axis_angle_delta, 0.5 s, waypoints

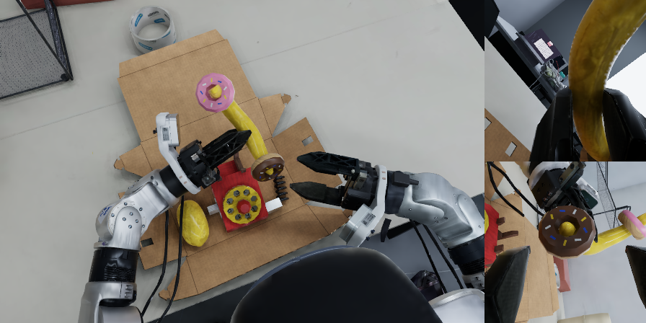R 233 -96 159, 55 84 -1, 23 -14 96, 61. L 316 -44 169, 16 -95 27, -58 13 81, 16. Camera 94 45 674, 34 -13 -93, -36 -93 0

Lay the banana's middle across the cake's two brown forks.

right position: 0.3 -1.4 2.1; rotation: -0.80 -0.08 0.60 13.3; gripper: 6.2
left position: -1.9 -1.8 1.4; rotation: 0.20 -0.96 -0.21 35.4; gripper: 0.0
